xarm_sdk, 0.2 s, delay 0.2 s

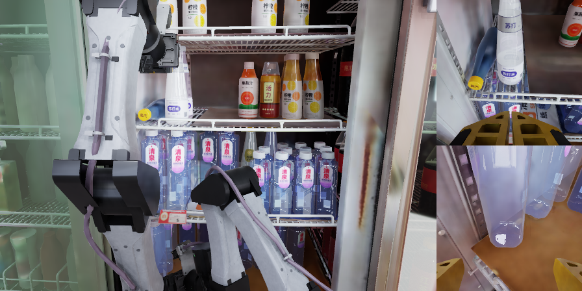R 311 157 99, 67 66 -35, 70 -71 -1, 70. L 206 151 668, 94 4 -34, 4 -100 0, 0. Camera -432 -16 651, 97 7 -22, 8 -100 0
right.set_servo_cartesian([311.4, 157.4, 99.2, -179.1, -69.7, 43.7])
right.set_gripper_position(636)
left.set_servo_cartesian([205.6, 151.5, 668.0, -179.9, -70.4, 2.0])
left.set_gripper_position(0)

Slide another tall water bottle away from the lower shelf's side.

right.set_servo_cartesian([325.2, 175.7, 99.0, -180.2, -72.4, 47.9])
left.set_servo_cartesian([205.7, 151.6, 667.7, -179.9, -70.3, 2.2])
